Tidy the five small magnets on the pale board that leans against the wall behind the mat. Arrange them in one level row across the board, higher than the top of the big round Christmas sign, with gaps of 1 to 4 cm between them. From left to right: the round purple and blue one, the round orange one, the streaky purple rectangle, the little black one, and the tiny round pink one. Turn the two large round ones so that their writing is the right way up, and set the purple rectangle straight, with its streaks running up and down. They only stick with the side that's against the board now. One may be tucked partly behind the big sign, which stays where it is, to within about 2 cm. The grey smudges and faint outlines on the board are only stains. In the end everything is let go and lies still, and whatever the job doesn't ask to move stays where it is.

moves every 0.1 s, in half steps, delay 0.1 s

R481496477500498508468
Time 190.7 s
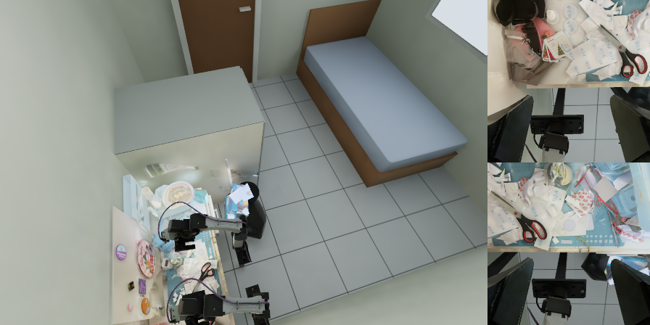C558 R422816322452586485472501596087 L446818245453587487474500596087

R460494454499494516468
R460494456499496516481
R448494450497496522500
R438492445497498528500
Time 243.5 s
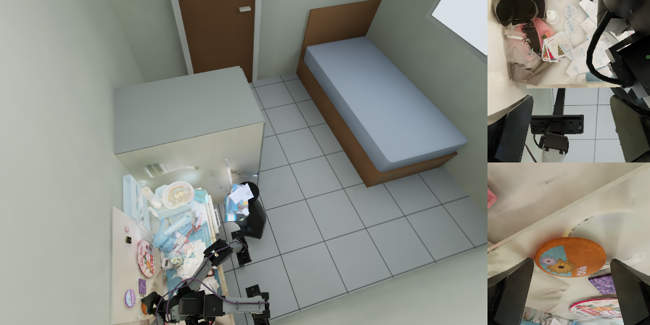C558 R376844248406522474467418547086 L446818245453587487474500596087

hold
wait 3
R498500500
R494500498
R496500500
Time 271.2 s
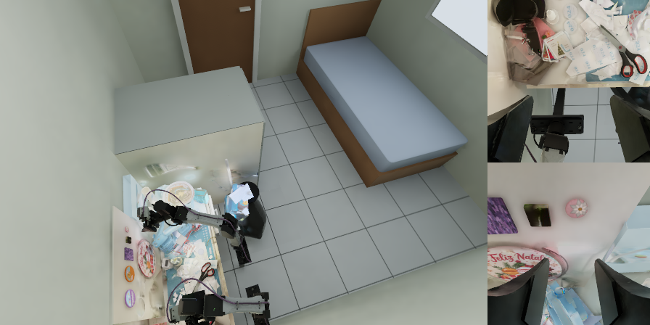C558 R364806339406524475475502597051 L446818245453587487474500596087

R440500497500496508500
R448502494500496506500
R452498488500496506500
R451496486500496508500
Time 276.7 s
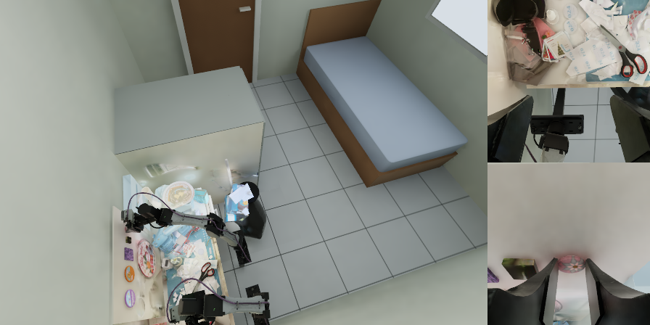C558 R343808336406520473472500596030 L446818245453587487474500596087

R514470497502498506490
R524468499
R534464504
R538480508500500502490
R540492510
R538486508
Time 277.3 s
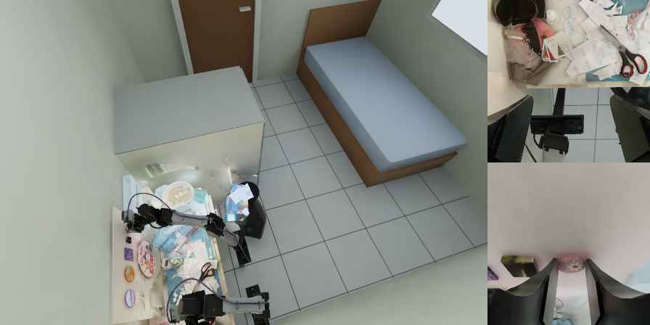C558 R344811336406522473472501596030 L446818245453587487474500596087

R528474507500498508490
R518458507501498512490
R514454507501498514490
R510456506501498514490
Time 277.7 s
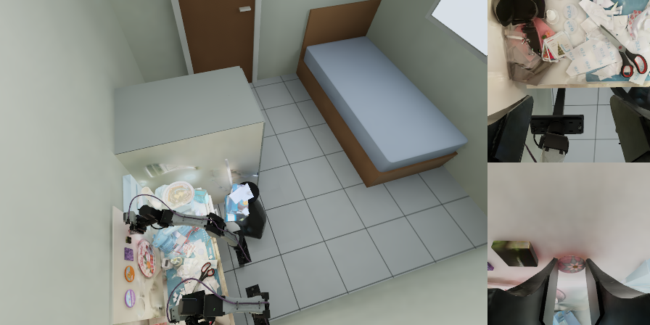C558 R345815336407526473472503596030 L446818245453587487474500596087

R504458504501498514490
R504458504501498512490
R500460504501498512490
R496460502501498512490
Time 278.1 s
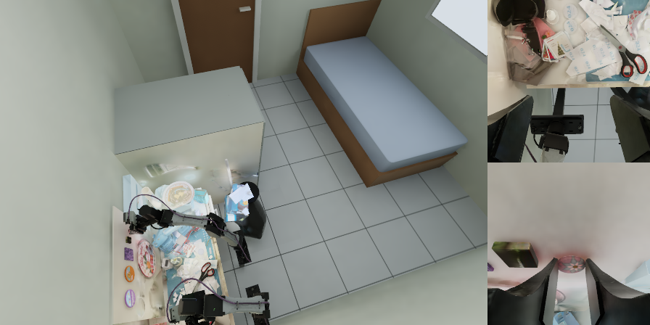C558 R345815336407525473472503596030 L446818245453587487474500596087

R496466504502500510490
R498474506500500508490
R500480506500500508490
R502480506500500506490
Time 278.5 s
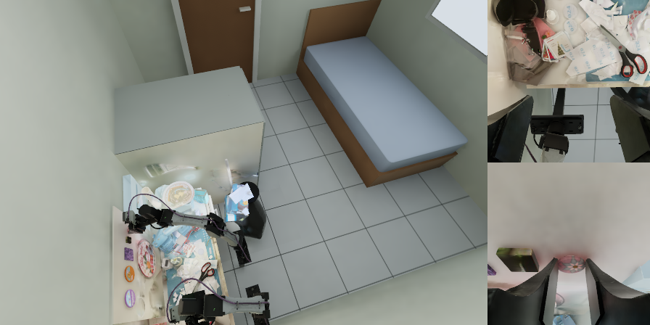C558 R344813336407523473472502596030 L446818245453587487474500596087

R502480506500500508490
R502480506500500508490
R502480506500500506490
R502482502
R502482500
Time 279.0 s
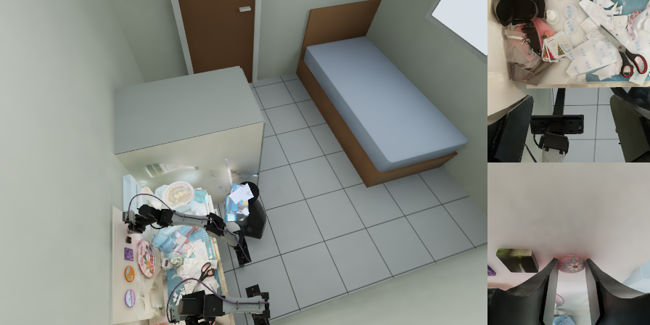C558 R344812336407523473472502596030 L446818245453587487474500596087

R502482500
R502484502
R502484500
R502484500
R502486500
R502486500
R502486500
R502488500
R502490500
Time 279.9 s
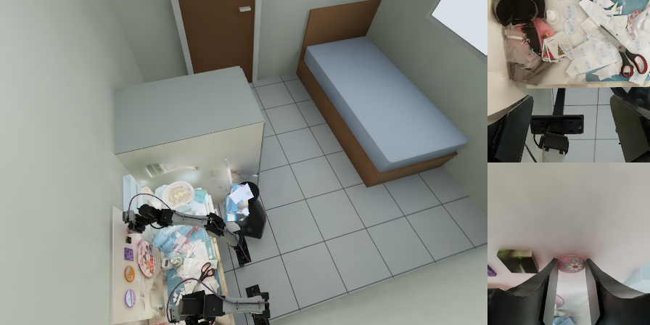C558 R344812336407522472472502596030 L446818245453587487474500596087

R502490500
R502490500
R502490500
R502490500
R502490500
R502492500
R502492500
R502494500
R502496500
hold
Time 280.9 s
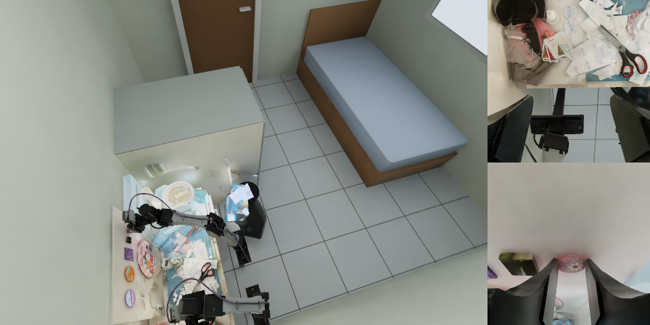C558 R344811336406520472472502596030 L446818245453587487474500596087

R504510500
R504514500
R504514500
R504514500
R502514498
R502514498
R500514498500500496519
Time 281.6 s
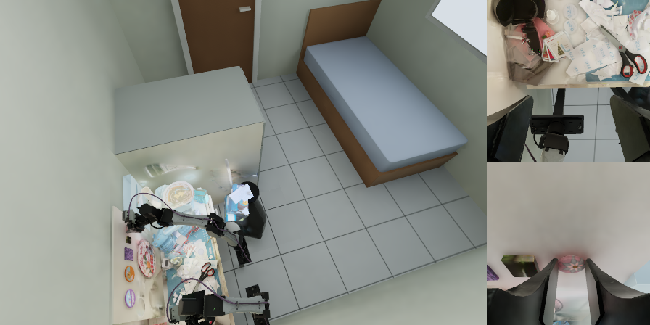C558 R344809336406519472472501596030 L446818245453587487474500596087

R500512500500500496519
R500510500500500498517
R498510500
R498510500
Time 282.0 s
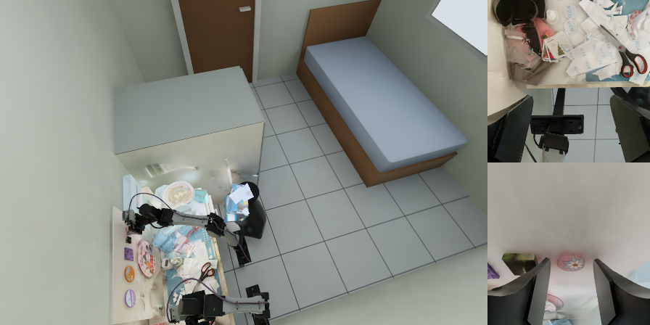C558 R344809336406520472472501596048 L446818245453587487474500596087

R498512500
R498512500
R500508500
R502502502
R504498502
R508496502
R514492505
R520488507
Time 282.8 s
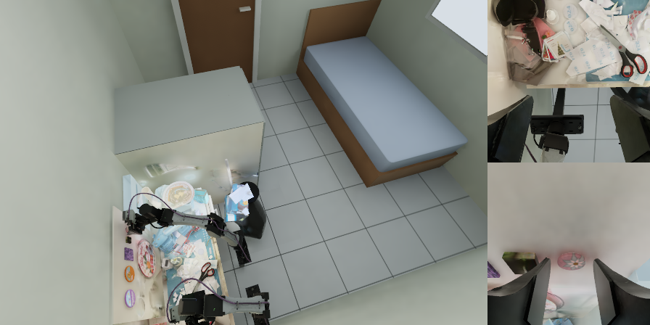C558 R344809336406521472472502596048 L446818245453587487474500596087

R530484509
R536488510
R550488498
R563488485
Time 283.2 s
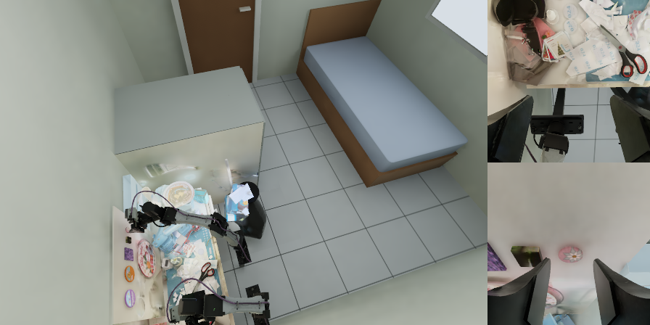C558 R349805337406519473473501596048 L446818245453587487474500596087

R570484467500498496539
R566482457500498496539
R556486456502498496523
R534504465
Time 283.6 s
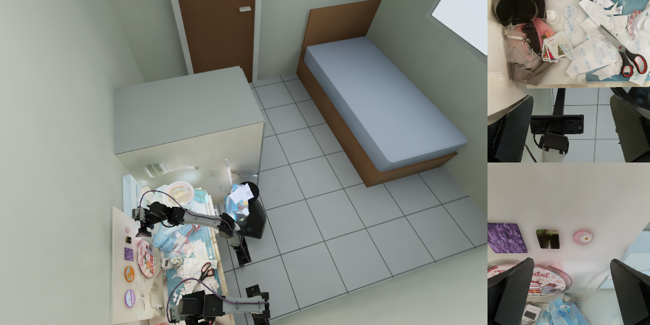C558 R360799334406518472471500596086 L446818245453587487474500596087

R523518475500504492500
R517524483500506492500
R519524483500506490500
R517512485500506494500
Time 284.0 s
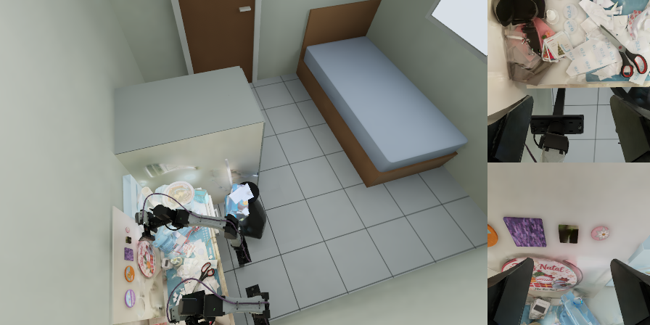C558 R366797329406518470469500595087 L446818245453587487474500596087

R515508489500506496500
R512512491500506494500
R510516490500506494500
R508518490500506492500
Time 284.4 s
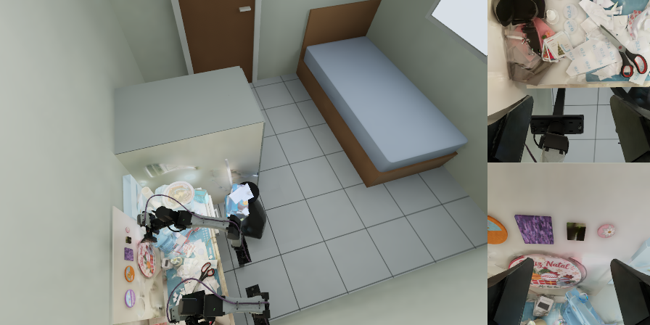C558 R369795327406518470469499595087 L446818245453587487474500596087

R508518490500506494500
R504516494500506494500
R502518496500506494500
R498518500498506494500
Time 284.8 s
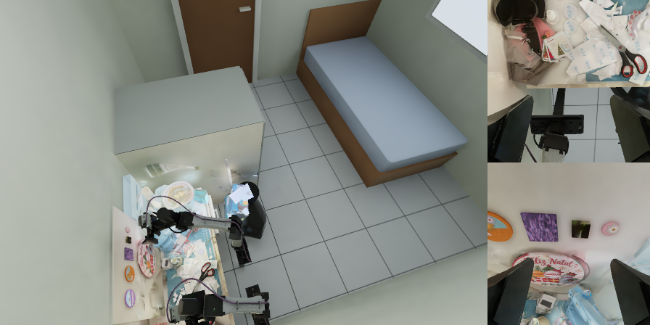C558 R371795325406518470470499595087 L446818245453587487474500596087

R496520500498506494500
R496520500498504494500
R496520500498504494500
R496516500498504494500
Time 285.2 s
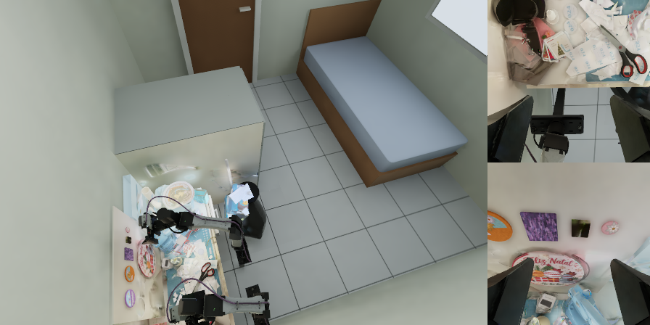C558 R371795325406519471470499595087 L446818245453587487474500596087

R496512500
R496508500
R496506502
R496506500
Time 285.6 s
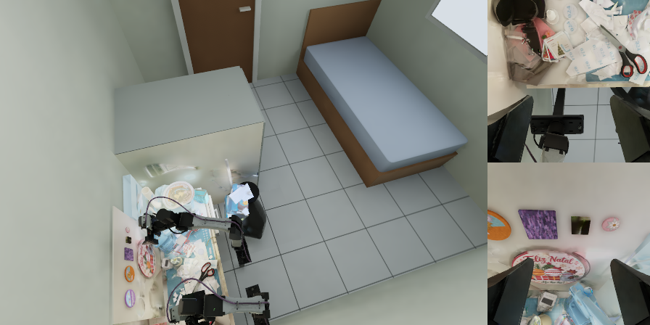C558 R371796325406520472472500596087 L446818245453587487474500596087

R496504500
R496504500
R496504500
R496504500
R496504500
R496504500
R496504500
R496504500
R496504500
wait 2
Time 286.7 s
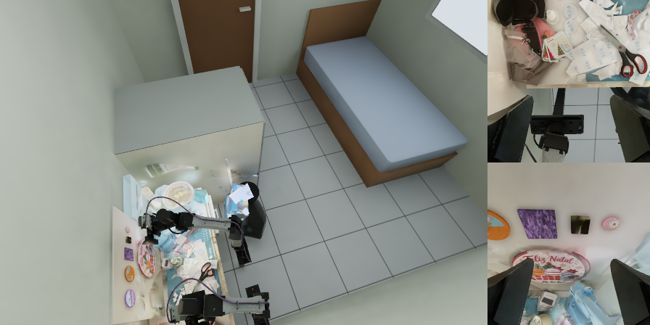C558 R371797325406521472472501596087 L446818245453587487474500596087

hold
hold
hold
hold
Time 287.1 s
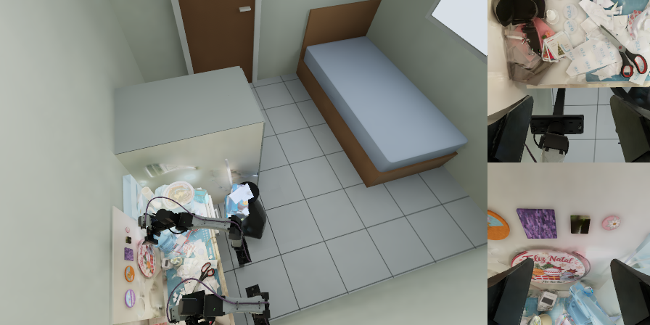C558 R370797325406521472472501596087 L446818245453587487474500596087

hold
hold
hold
hold
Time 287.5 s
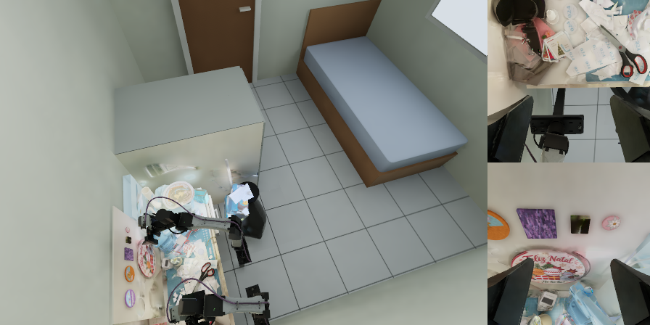C558 R370797325406521472472501596087 L446818245453587487474500596087

hold
hold
hold
hold
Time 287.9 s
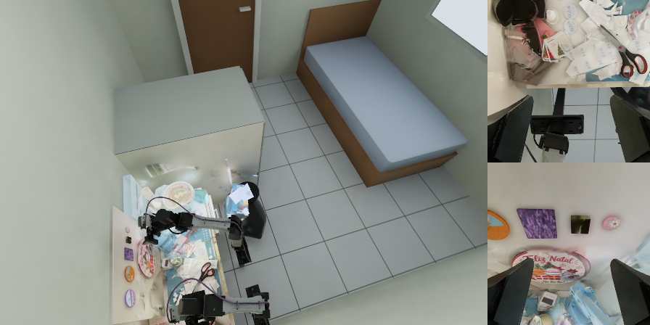C558 R370797325406521472472501596087 L446818245453587487474500596087

done
